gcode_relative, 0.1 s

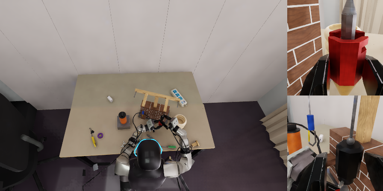R 342 -107 207, 64 77 0, 77 -64 0, 45. L 344 -110 107, 34 -94 3, -94 -34 1, 34. Camera -128 33 1189, 56 0 -83, 4 -100 3

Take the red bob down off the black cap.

T1 G91 G1 X-9.9 Y-11.2 Z-2.0 A-0.1 B0.2 C0.0 S46.1
T2 G91 G1 X-7.1 Y14.8 Z-0.1 A0.4 B0.0 C0.5 S0.0
